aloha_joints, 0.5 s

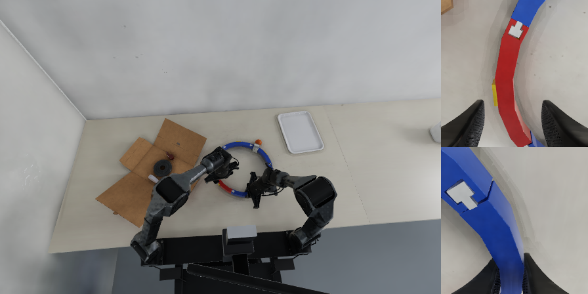R joints 25 100 -36 43 28 80, 215 -124 27, 0 34 -94, -100 4 1, 18. L joints -47 122 -91 0 63 -74, 290 -3 69, -1 0 -100, 46 -89 -1, 50. Camera -99 27 1070, 49 -3 -87, -7 -100 0
[-0.828, 2.137, -1.581, 0.003, 1.105, -1.288, 0.50, 0.439, 1.743, -0.630, 0.751, 0.486, 1.388, 0.18]

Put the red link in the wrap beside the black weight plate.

[-0.818, 2.197, -1.492, -0.004, 0.952, -1.283, 0.51, 0.439, 1.743, -0.630, 0.751, 0.486, 1.388, 0.00]
